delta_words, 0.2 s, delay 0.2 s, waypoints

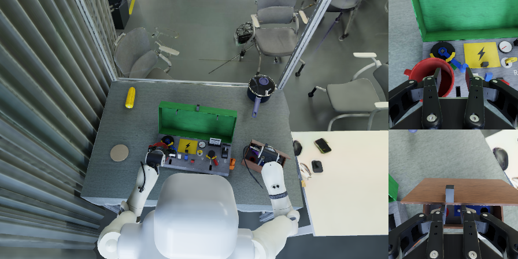R 366 1092 458, 22 85 47, 90 0 -43, 26. L -134 1094 471, 13 80 59, 98 -1 -21, 43. Camera 1273, 1 88 47, 100 -1 0

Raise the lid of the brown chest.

R right 18 up 21 away 34 tipaway 1 open 1 L left 2 down 11 away 4 tipnear 8 tipleft 3 close 1
